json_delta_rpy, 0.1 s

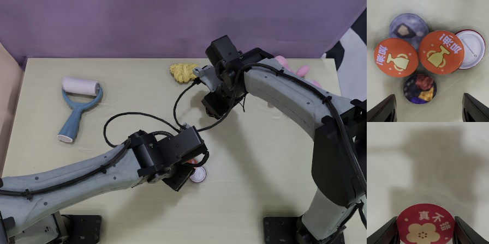R 328 -94 54, 1 19 -98, 67 -73 -13, 49. L 153 20 64, 5 -15 -99, -64 -77 8, 60. Camera 63 -12 744, 30 1 -95, 1 -100 -1

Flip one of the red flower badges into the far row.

{"right": {"position": {"x": 2.0, "y": -1.1, "z": -4.6}, "rotation": {"roll": -1.8, "pitch": 0.1, "yaw": -1.6}, "grip": 0.45}}
